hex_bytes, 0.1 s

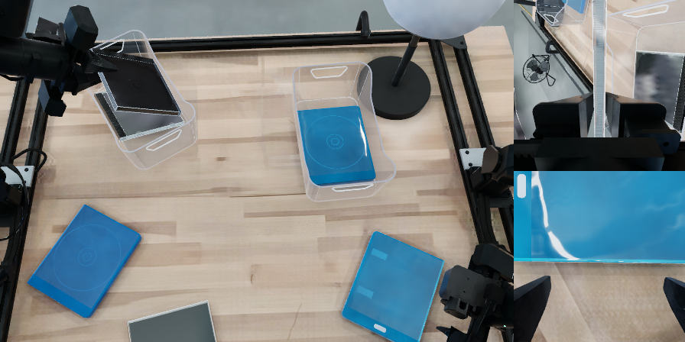R 311 751 94, -28 95 13, 44 0 90, 78. L -258 608 462, 70 65 31, -56 76 -34, 10. Camera 808, -1 91 41, 100 1 0

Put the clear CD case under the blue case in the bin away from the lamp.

80080080080080080001876986A8427CC7A17FDFFF
